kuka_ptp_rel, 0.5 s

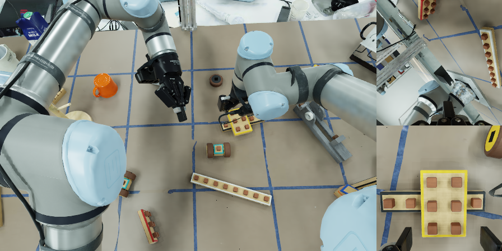R joints 98 -66 102 -128 -90 -185, 567 -159 66, 0 0 -100, -23 97 0, 81. L joints -102 -139 -48 -149 64 -59, 469 21 225, -90 -26 -35, 44 -57 -70, 0. Camera 177 -20 802, 42 4 -91, -2 -100 -5

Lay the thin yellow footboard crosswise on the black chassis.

R: PTP_REL {A1 -0.02, A2 1.08, A3 0.75, A4 -1.83, A5 0.00, A6 -0.02}
R: GRIP(81.1)
L: GRIP(0.3)
